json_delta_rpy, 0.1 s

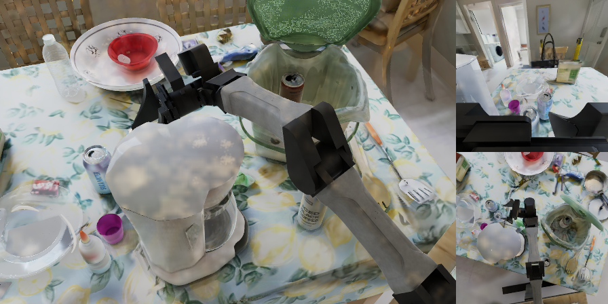R 625 106 177, 30 94 -18, 94 -32 -8, 74. Camera 79 373 866, 45 -43 -79, -69 -72 0

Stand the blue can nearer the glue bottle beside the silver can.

{"arm": {"position": {"x": -1.2, "y": 1.3, "z": -2.3}, "rotation": {"roll": 0.2, "pitch": -0.2, "yaw": 0.6}}}
